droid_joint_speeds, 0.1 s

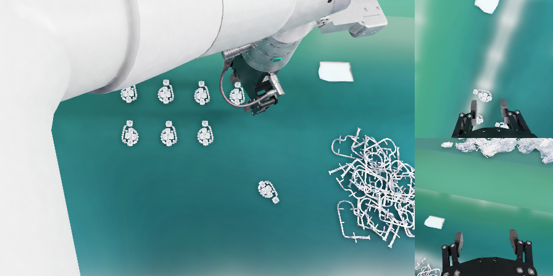R joints -5 13 24 -118 -16 54 52, 461 -326 145, 79 19 -58, 25 -97 3, 71. L joints -90 7 118 -70 -84 54 -11, 461 -12 41, 10 -11 -99, -93 -36 -5, 36. Camera 144 209 703, 34 -23 -91, -8 -97 21

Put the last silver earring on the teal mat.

[0.00, 0.00, 0.00, 0.00, 0.00, 0.00, 0.00, 0.00, -0.65, -0.04, 0.83, -0.81, 3.16, -2.48, -1.95, 0.46]
